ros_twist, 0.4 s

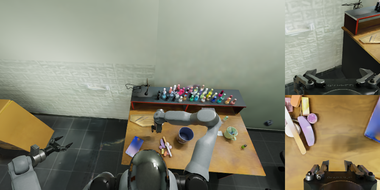R 444 -75 68, 2 11 -99, 12 99 11, 37. L 307 589 284, 73 -39 -57, -47 -88 0, 102. Camera -69 2 1272, 62 2 -78, 0 -100 -3

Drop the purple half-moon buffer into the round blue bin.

right_twist: {linear: {x: -0.085, y: -0.074, z: -0.001}, angular: {x: -0.14, y: 0.00, z: 0.45}}
right_gripper: {position: 0.037}
left_twist: {linear: {x: 0.000, y: 0.000, z: 0.000}, angular: {x: 0.00, y: 0.00, z: 0.00}}
left_gripper: {position: 0.102}
